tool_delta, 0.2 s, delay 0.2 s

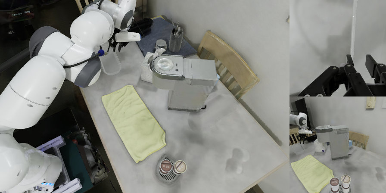R -170 810 822, -28 96 -5, -89 -28 -35, 29. Camera 888, 0 86 52, 100 0 0

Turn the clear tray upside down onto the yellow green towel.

R505497504504506500501
